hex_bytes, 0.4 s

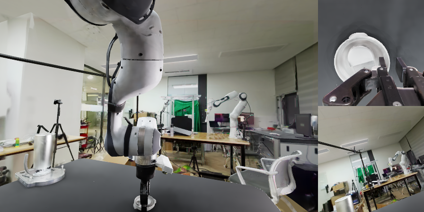R -49 355 522, 0 100 0, 5 0 -100, 19. Camera 383, 0 -7 100, 100 -2 0

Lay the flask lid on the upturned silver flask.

8077F27FC80C80580DFFF
